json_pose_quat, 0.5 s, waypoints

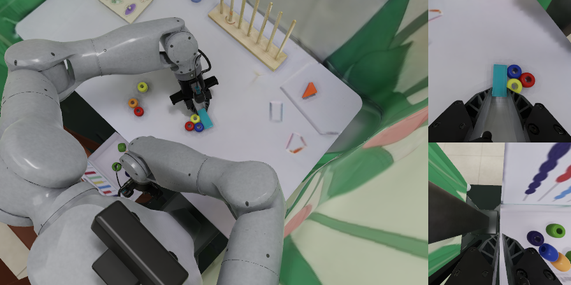R 23 165 -43, -34 -1 -94, -3 100 -1, 3. L 319 198 21, -17 -47 -87, -95 32 1, 26. Camera 157 -17 958, 13 12 -98, 70 -71 0
{"right": {"position": [0.023, 0.165, -0.043], "rotation": [0.173, 0.012, -0.985, 0.005], "gripper": 0.003}, "left": {"position": [0.319, 0.198, 0.021], "rotation": [0.214, 0.564, -0.784, 0.147], "gripper": 0.026}}

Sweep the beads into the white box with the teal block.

{"right": {"rotation": [0.172, 0.011, -0.985, 0.005], "gripper": 0.000}, "left": {"position": [0.234, 0.217, 0.022], "rotation": [0.229, 0.472, -0.842, 0.124], "gripper": 0.019}}
